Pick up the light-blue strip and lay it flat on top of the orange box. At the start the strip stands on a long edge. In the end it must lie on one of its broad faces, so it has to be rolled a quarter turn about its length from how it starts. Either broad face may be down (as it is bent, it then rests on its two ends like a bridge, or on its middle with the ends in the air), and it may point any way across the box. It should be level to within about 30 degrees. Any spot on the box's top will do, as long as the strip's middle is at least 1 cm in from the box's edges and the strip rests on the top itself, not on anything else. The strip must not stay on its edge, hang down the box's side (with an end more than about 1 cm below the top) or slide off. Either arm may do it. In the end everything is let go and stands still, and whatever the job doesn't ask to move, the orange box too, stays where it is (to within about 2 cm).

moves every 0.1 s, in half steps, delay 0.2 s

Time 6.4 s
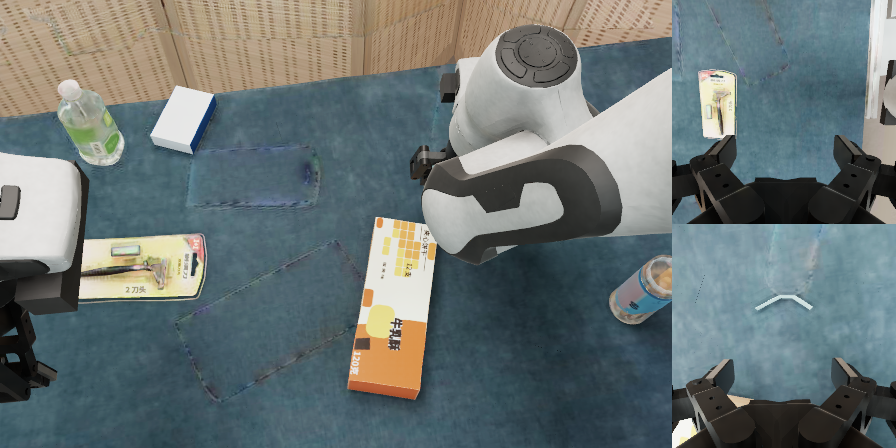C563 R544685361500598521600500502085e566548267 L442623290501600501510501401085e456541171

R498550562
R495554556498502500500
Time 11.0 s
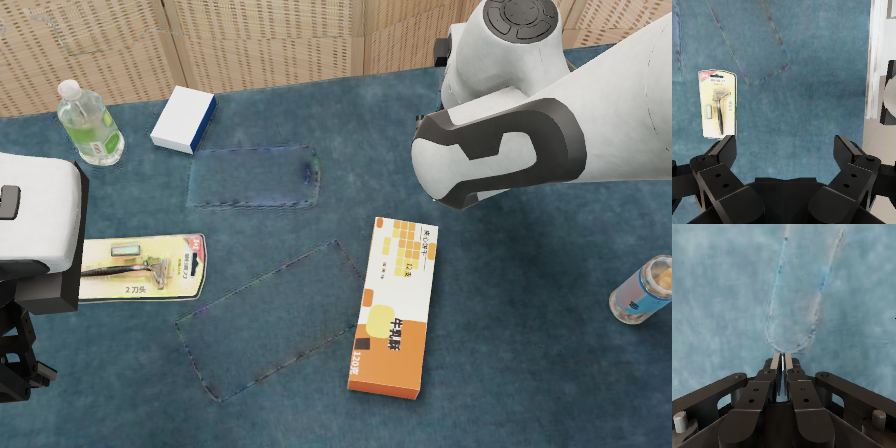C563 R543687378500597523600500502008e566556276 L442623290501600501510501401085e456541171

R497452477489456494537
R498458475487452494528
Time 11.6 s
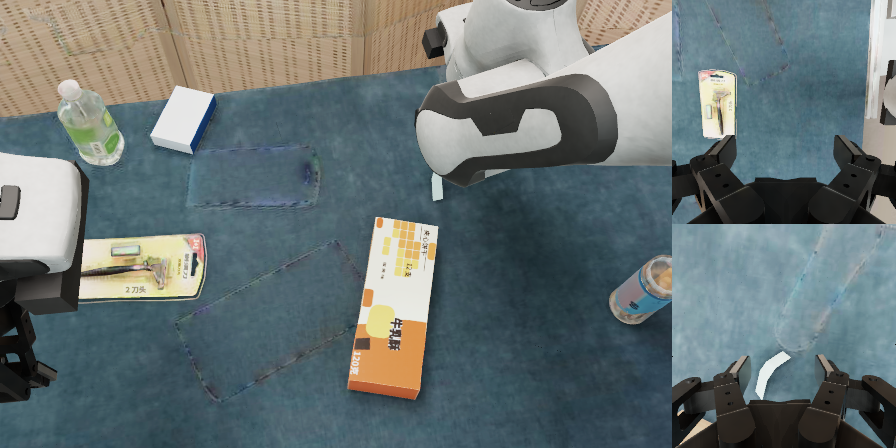C563 R542680377497598520595496532061e570553274 L442623290501600501510501401085e456541171

R494480475487446494516
R496482475485446492508
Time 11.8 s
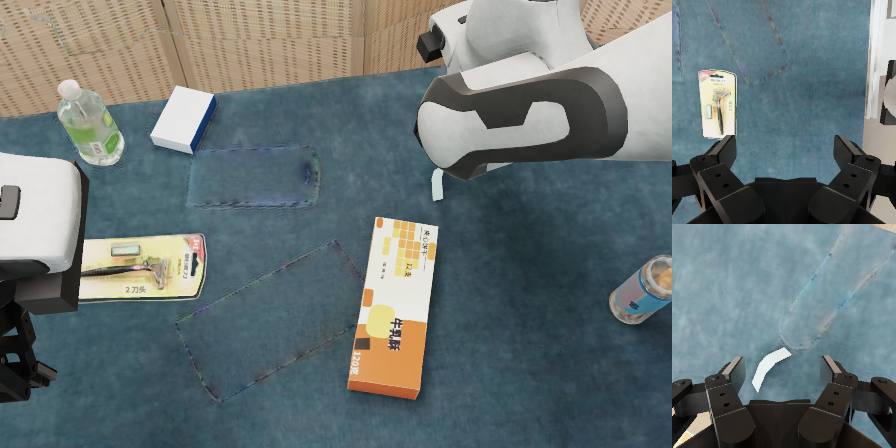C563 R542679376496598517589496545070e572553274 L442623290501600501510501401085e456541171

R496484475485446492510
R497484477487446492500
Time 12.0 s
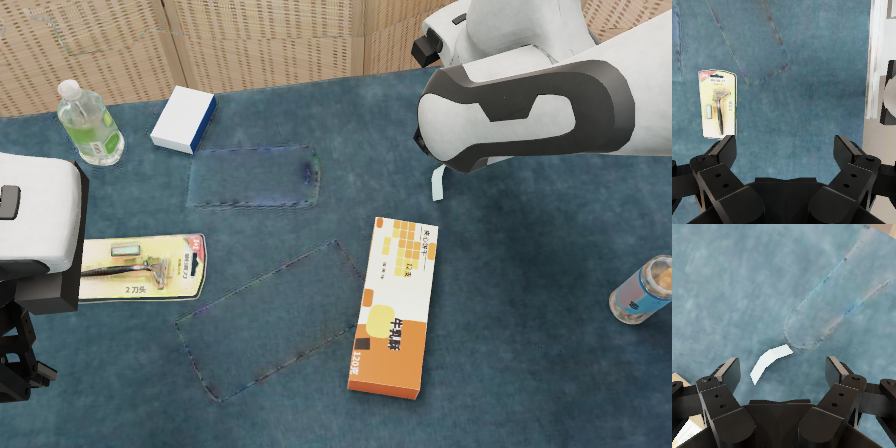C563 R542679375496599514582495557079e573552274 L442623290501600501510501401085e456541171

R497488479487444492500
R499492482487444492500
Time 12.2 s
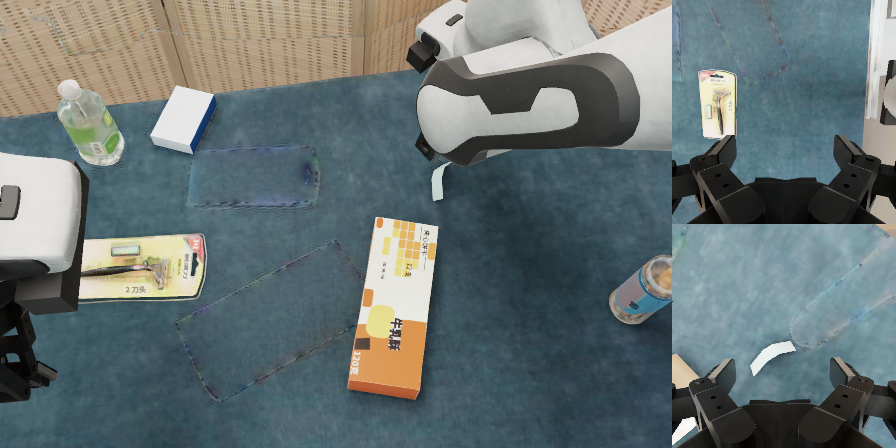C563 R541678374496599511573496568084e574552274 L442623290501600501510501401085e456541171

R500496484487446492500
R500500486487448492500
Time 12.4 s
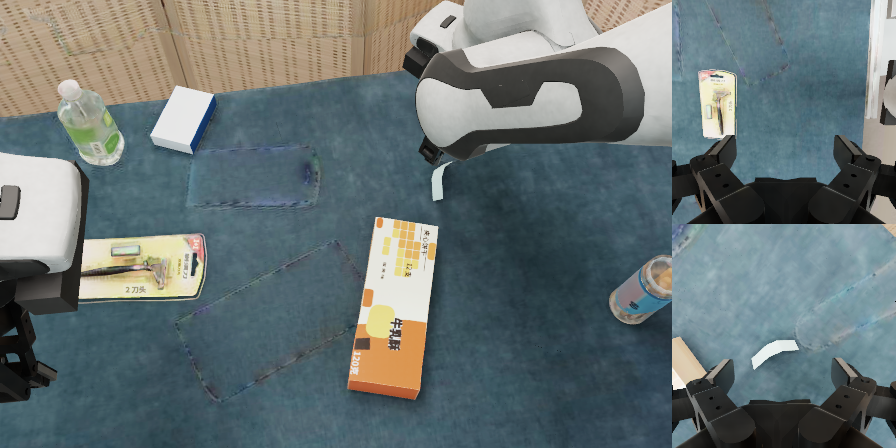C563 R541678373496600508563496578085e574552274 L442623290501600501510501401085e456541171

R500506490489452492500
R499508492489456492500
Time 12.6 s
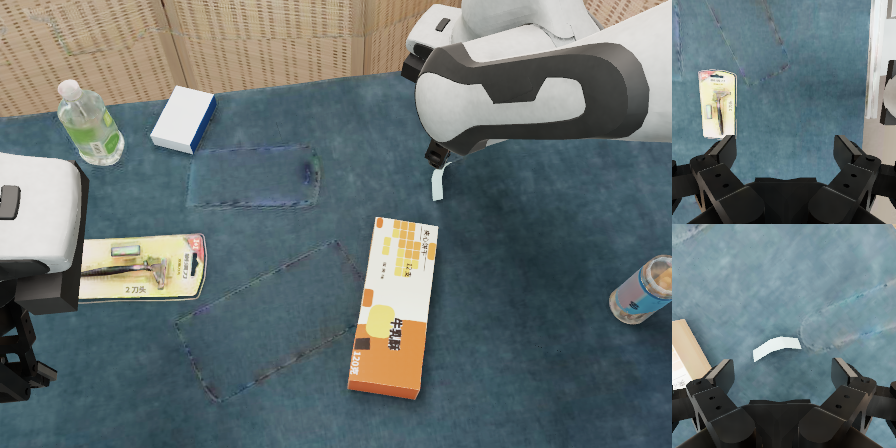C563 R541677372497600506551497586085e575552274 L442623290501600501510501401085e456541171

R499506494491470495500
R501504494493482495500
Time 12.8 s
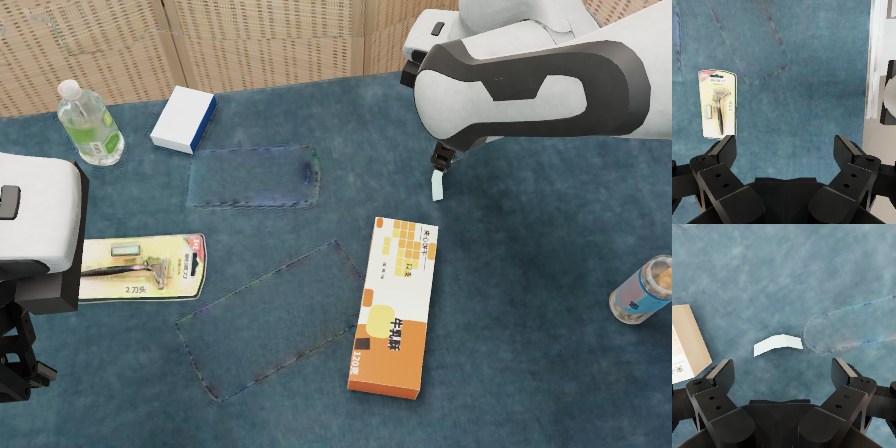C563 R541678371498600504541497591085e575553274 L442623290501600501510501401085e456541171

R501500496494490497500
R501498494494494497500
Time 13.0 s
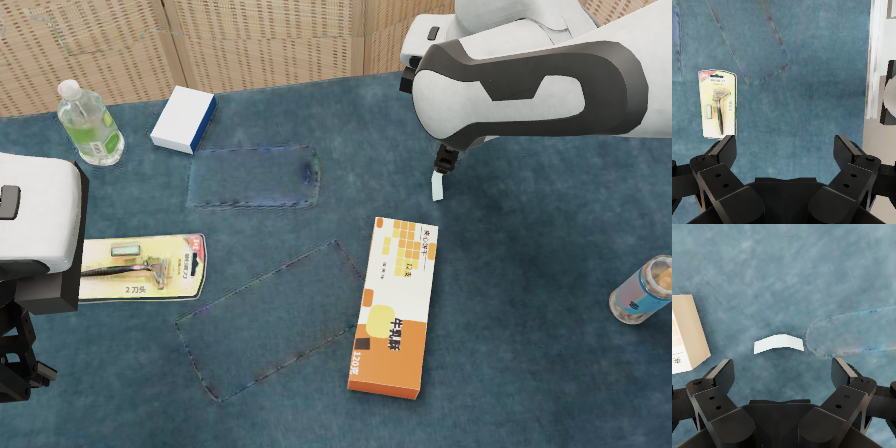C563 R541678371498600503534498594085e575554275 L442623290501600501510501401085e456541171

R501498494494496497500
R501498494494498497500
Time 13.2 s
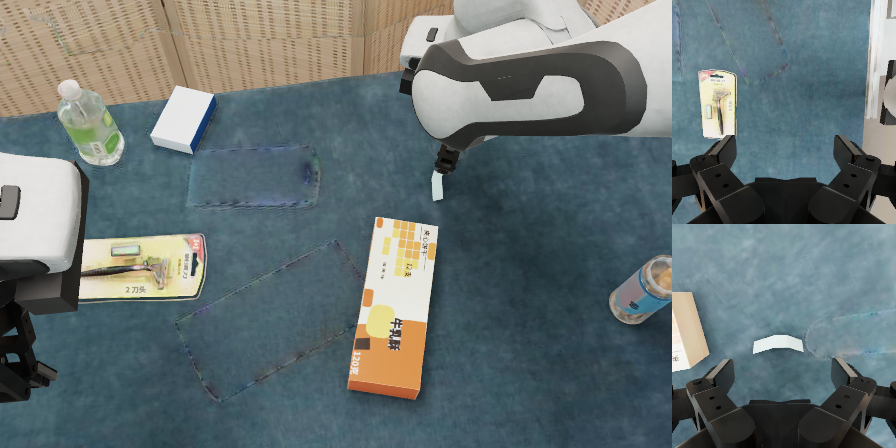C563 R541679371499600502532498595085e575554275 L442623290501600501510501401085e456541171

R501498494494498497500
R501498494494498497500
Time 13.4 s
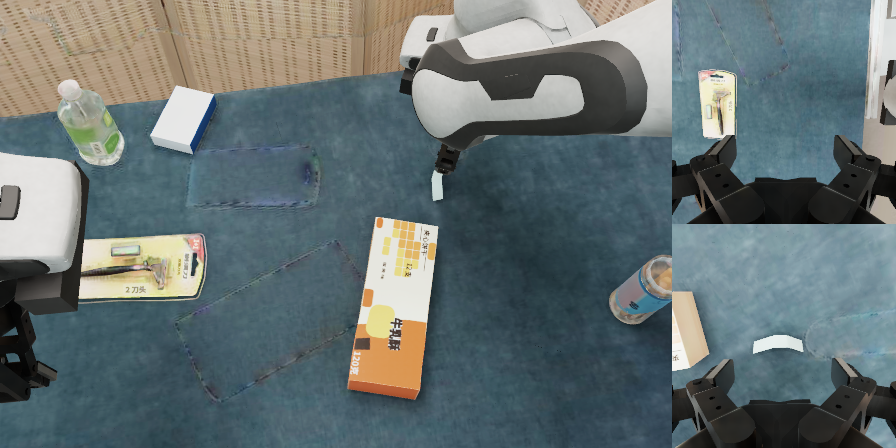C563 R541679371499600502532498595085e576554275 L442623290501600501510501401085e456541171

R501498492494498497500
R501498492494498497500
R501498492494498497500
R501498492494498497500
R501498494494498497500
R501498496
hold
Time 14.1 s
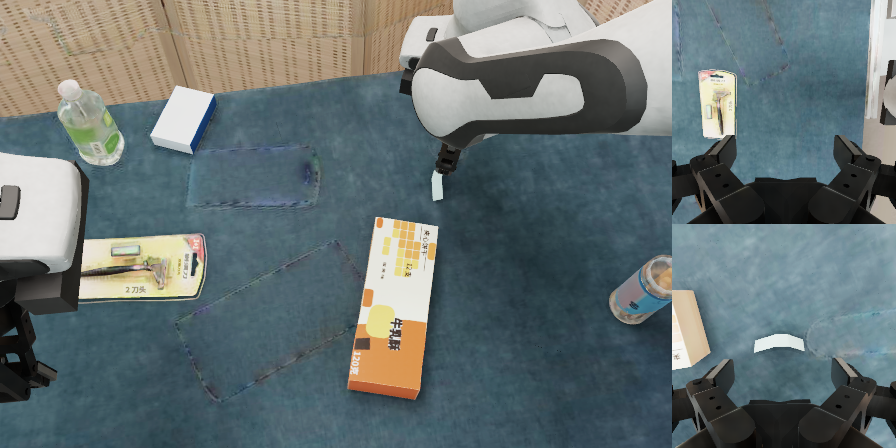C563 R541679371499600501531499595085e576554275 L442623290501600501510501401085e456541171

hold
hold
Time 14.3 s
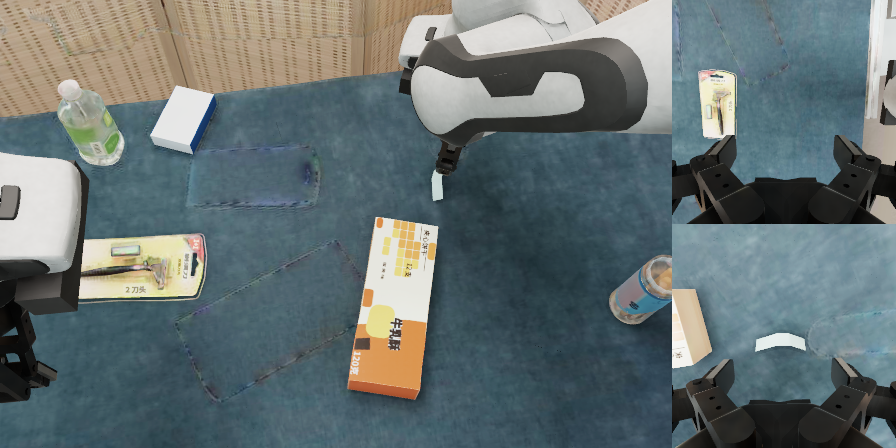C563 R541678371499600500531500595085e576554275 L442623290501600501510501401085e456541171

hold
hold
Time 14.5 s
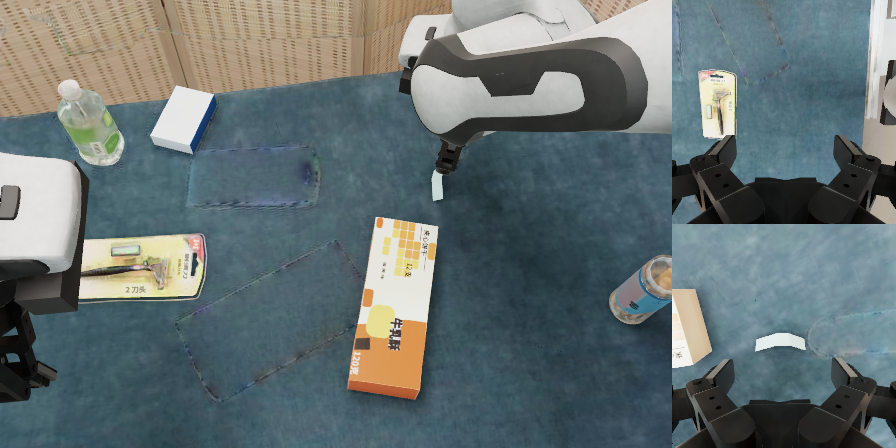C563 R541678371500600500531500595085e576554276 L442623290501600501510501401085e456541171

hold
R503528496
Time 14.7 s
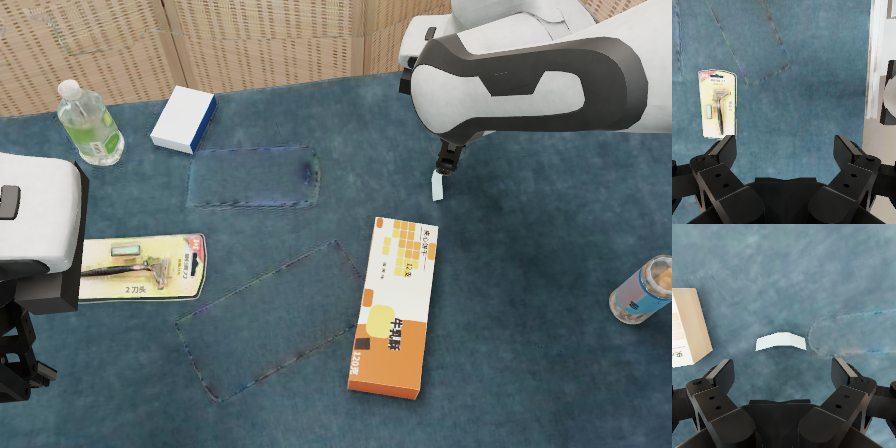C563 R541678371500600500531500595085e576554276 L442623290501600501510501401085e456541171

R503558494
R505572495
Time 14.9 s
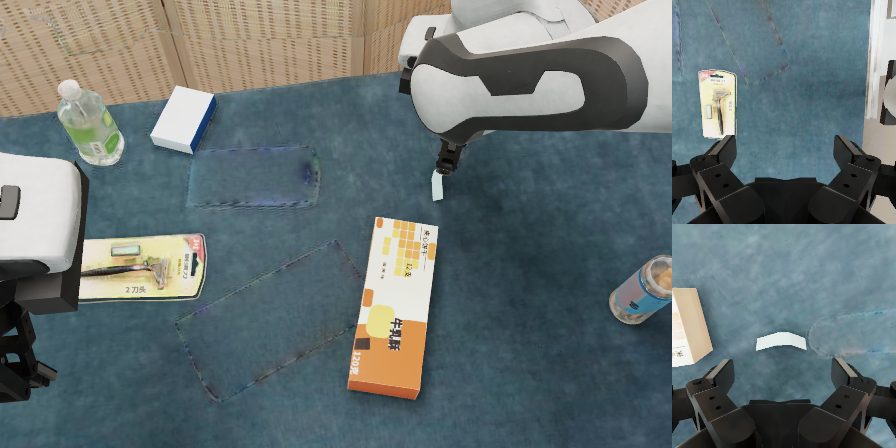C563 R541679371500600500531500595085e576554276 L442623290501600501510501401085e456541171

R502580498
R504574503506504501500
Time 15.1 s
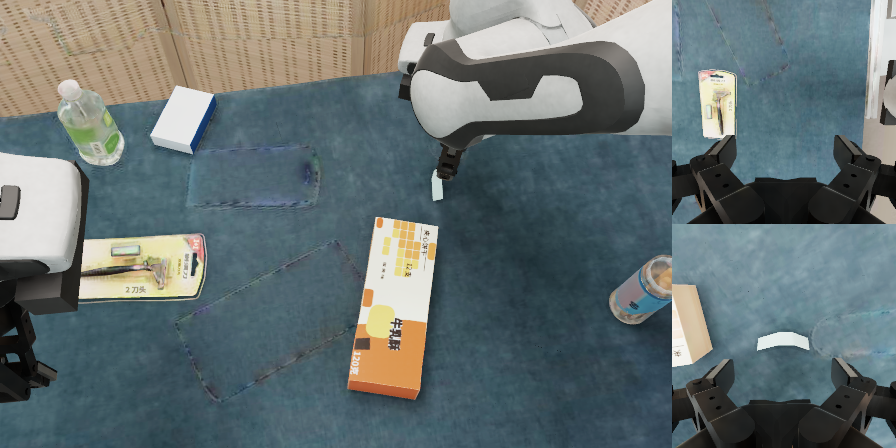C563 R541682370500600498530502595085e576556277 L442623290501600501510501401085e456541171

R501562506506504501500
R501548508506504499500
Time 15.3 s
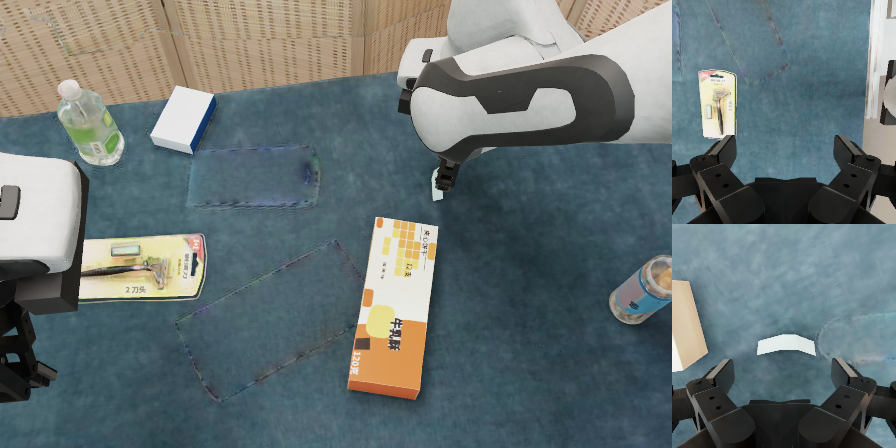C563 R541688369500600497529503596085e576558280 L442623290501600501510501401085e456541171

R499538508506504499500
R496528510506504499500
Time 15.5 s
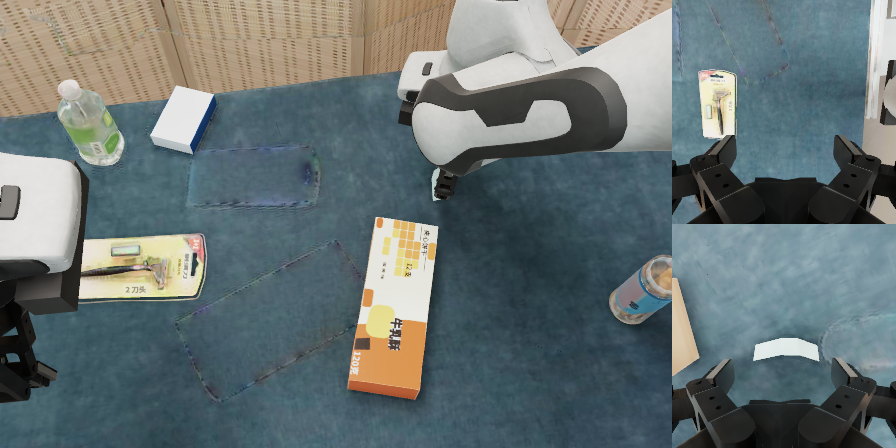C563 R542693369500600497529503596085e577560282 L442623290501600501510501401085e456541171

R496524512506504499500
R496522512506504499500
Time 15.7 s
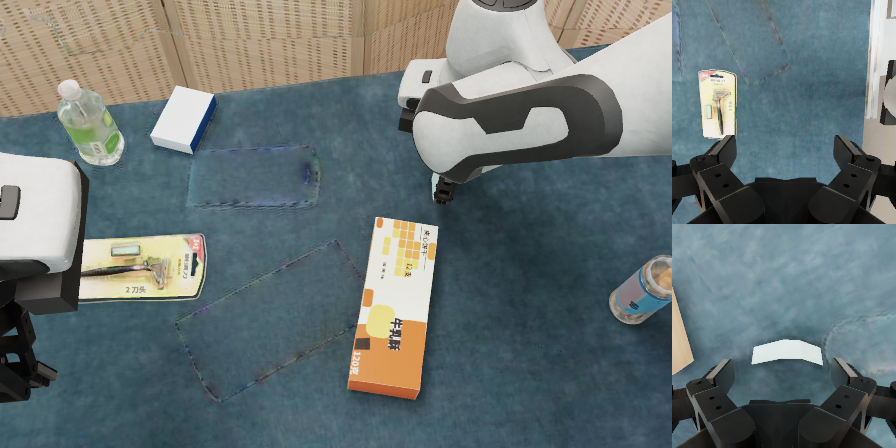C563 R542695368499600497529503596085e577562283 L442623290501600501510501401085e456541171

R498518512506504499500
R498520510508504499500
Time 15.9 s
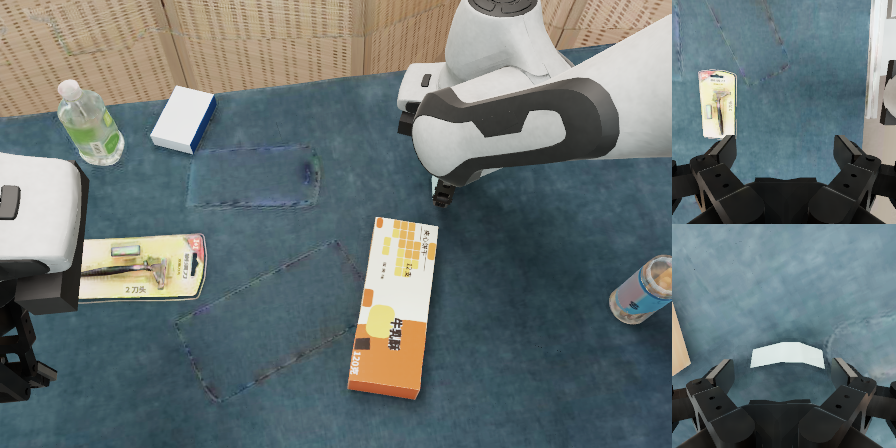C563 R542697368499600497530503595085e577563283 L442623290501600501510501401085e456541171

R498520510508502499500
R498518510507502497500
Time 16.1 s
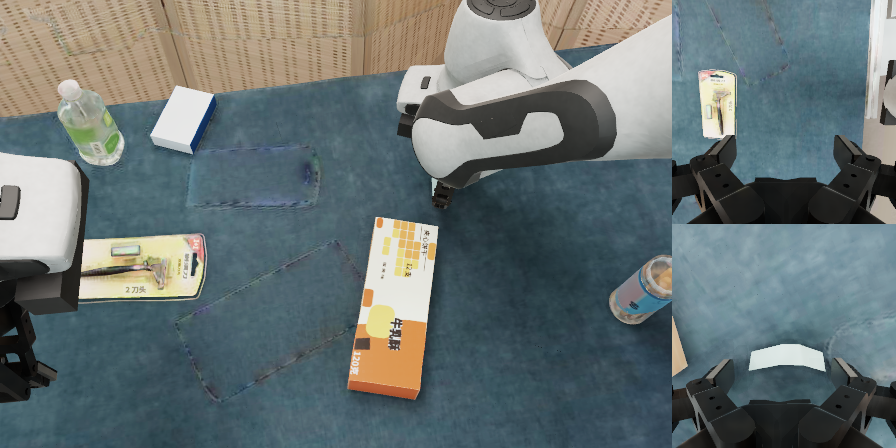C563 R542698368499600497530503595085e577564284 L442623290501600501510501401085e456541171

R497512508507504497500
R496506510506504499500
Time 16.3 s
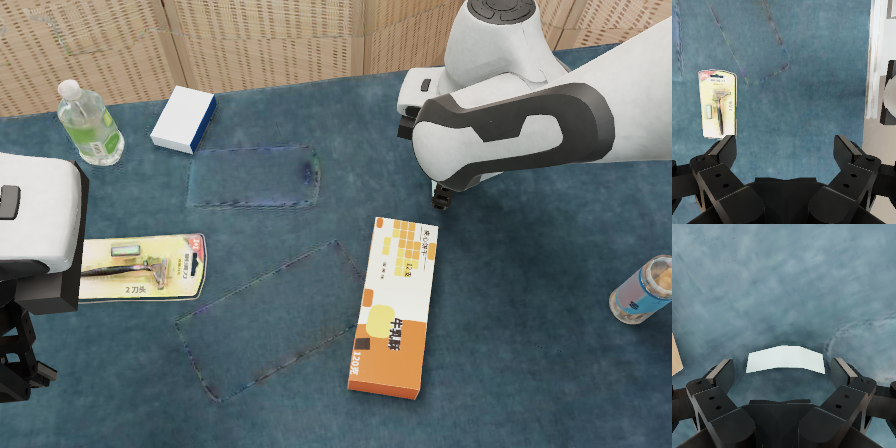C563 R542699369499600497529503596085e577564285 L442623290501600501510501401085e456541171

R496502510506504499500
R498502510506504499500
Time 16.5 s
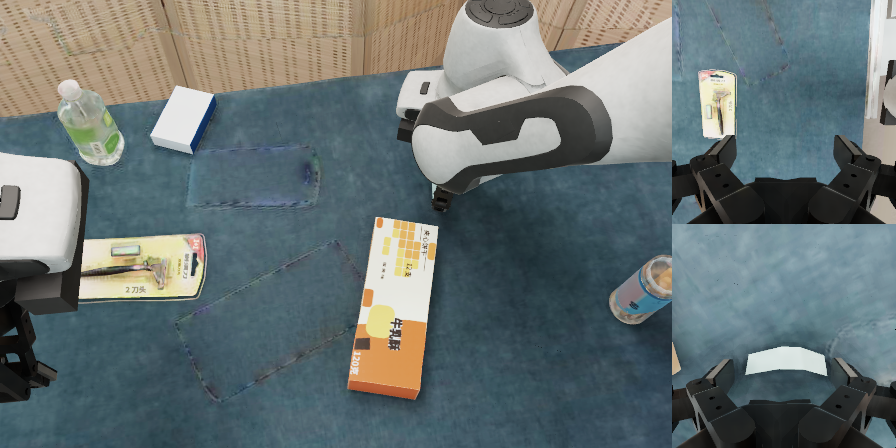C563 R542700368499600497529503596085e577565285 L442623290501600501510501401085e456541171

R498502510506504499500
R499502508506504499500
R499504508506504499500
R497502506
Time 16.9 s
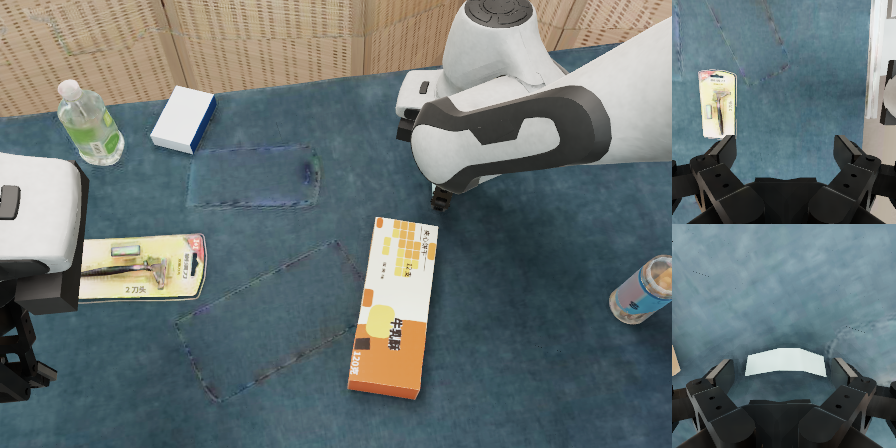C563 R542700369499600498530503595085e577565285 L442623290501600501510501401085e456541171

R497502504
R497502504
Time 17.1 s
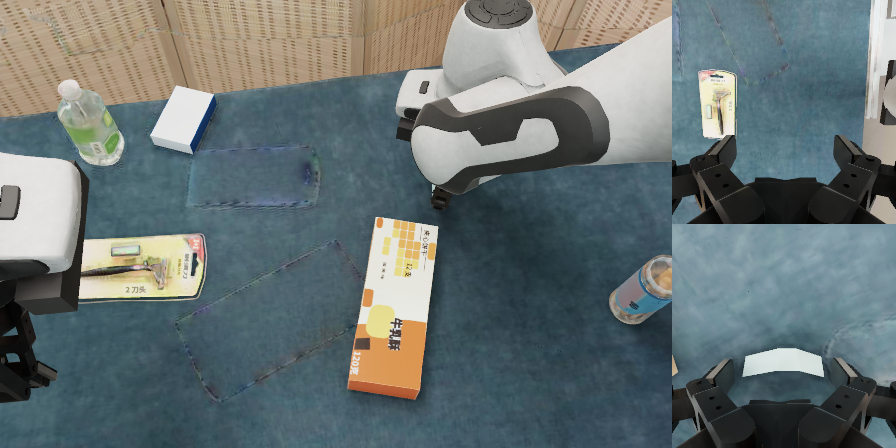C563 R542700369499600498530502595085e576565285 L442623290501600501510501401085e456541171

R499502504
R499502504
R499502504
hold
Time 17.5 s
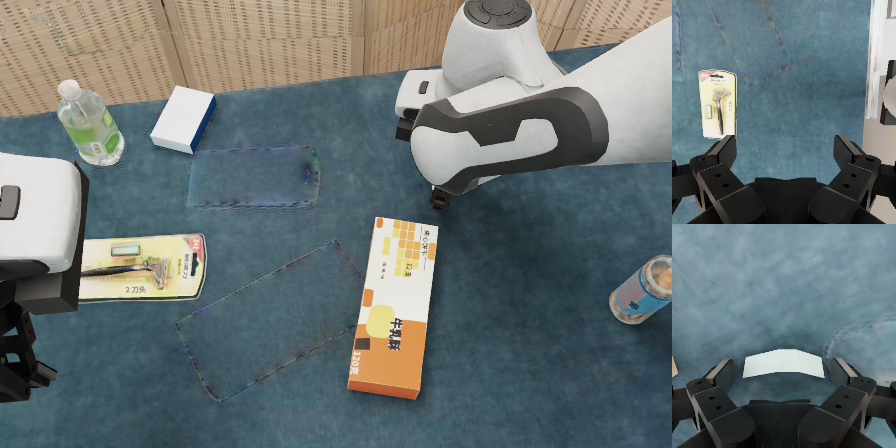C563 R542700369499600498530502595085e576565285 L442623290501600501510501401085e456541171

hold
hold
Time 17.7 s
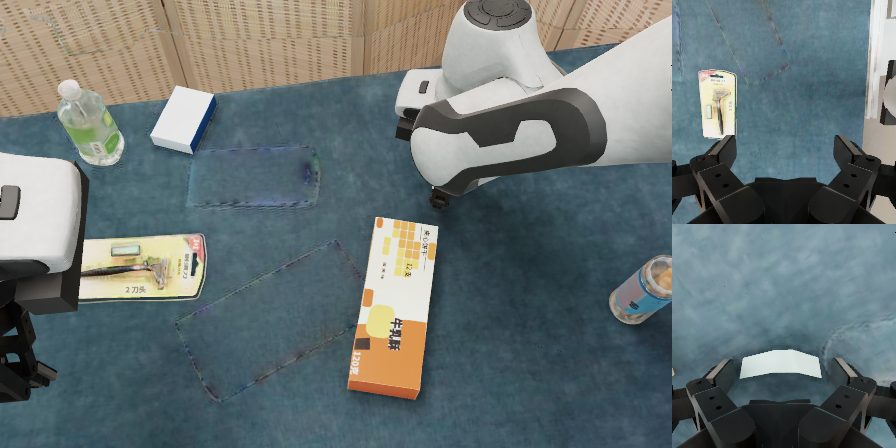C563 R542700370500600499531501595085e576565285 L442623290501600501510501401085e456541171

hold
R501500496
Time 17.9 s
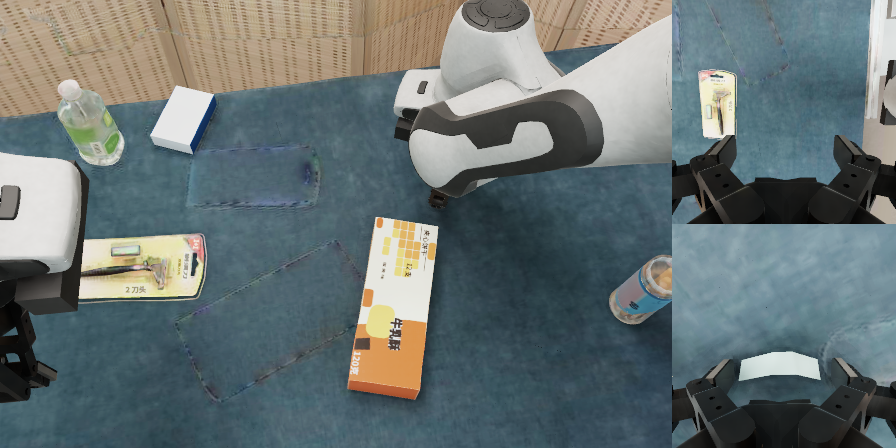C563 R542701370500600500531500595085e575565285 L442623290501600501510501401085e456541171

R501500496
R501500496
